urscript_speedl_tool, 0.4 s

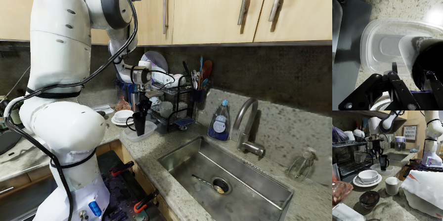R -144 405 822, -6 99 -8, -60 -10 -79, 28. Camera 702, 1 41 91, 100 -2 0

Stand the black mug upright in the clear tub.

speedl(in_tool([0.005, 0.002, -0.083, 0.01, 0.01, 0.01]), a=5)
rq_move(68)
